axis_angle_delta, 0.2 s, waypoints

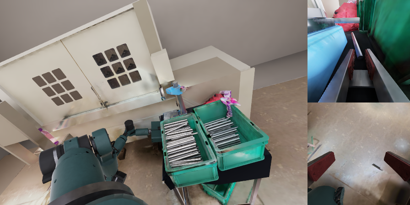R 562 -413 -190, 50 -3 -87, -2 -100 2, 86. L 563 607 9, 81 -52 -27, -54 -84 0, 16. Base. Head 58 43. Camera 285 39 645, 32 79 -52, 78 -53 -33

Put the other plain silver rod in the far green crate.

right position: 0.0 0.0 0.0
left rotation: 0.18 -0.96 -0.21 0.2; gripper: 1.7
base: 0.0 0.0 0.0
head: 0.0 0.1
